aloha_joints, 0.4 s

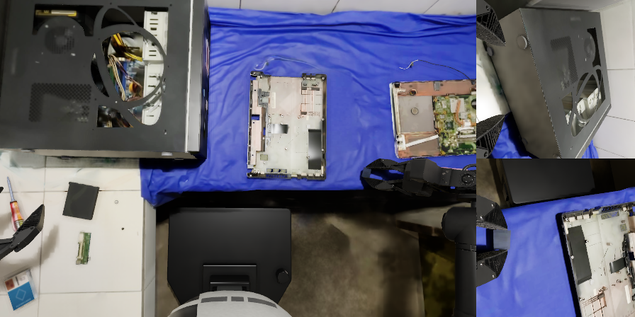R joints 13 -44 -14 -91 12 0 82, 328 -409 49, 12 48 -87, 97 -24 0, 28. L joints 32 7 61 -140 2 44 -77, 270 444 239, 77 -31 -56, -38 -92 0, 92. Camera 301 -1 843, 8 -3 -100, 1 -100 3
[0.560, 0.121, 1.072, -2.446, 0.030, 0.773, -1.347, 1.00, 0.225, -0.774, -0.247, -1.580, 0.214, -0.008, 1.435, 0.30]

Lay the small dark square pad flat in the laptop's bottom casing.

[0.560, 0.121, 1.072, -2.446, 0.030, 0.773, -1.347, 1.00, 0.236, -0.781, -0.268, -1.614, 0.206, 0.014, 1.451, 0.00]
